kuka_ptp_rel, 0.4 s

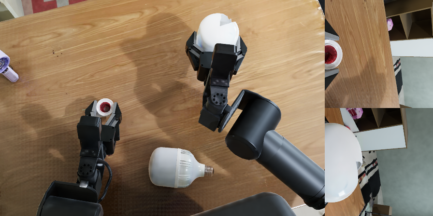R joints -4 -19 32 -113 -33 18 -61, 499 -174 148, 90 -33 -29, -36 -93 -4, 96. L joints 18 22 -15 -123 15 32 4, 417 130 64, 83 -31 -45, -35 -94 0, 44. Camera 144 57 1044, 23 -6 -97, -26 -96 0

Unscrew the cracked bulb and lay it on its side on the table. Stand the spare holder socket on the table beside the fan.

R: PTP_REL {A1 -1.95, A2 2.47, A3 4.96, A4 1.15, A5 1.95, A6 1.07, A7 1.20}
R: GRIP(55.6)
L: PTP_REL {A1 0.12, A2 -0.10, A3 6.27, A4 1.62, A5 2.72, A6 -0.19, A7 0.08}
L: GRIP(0.4)
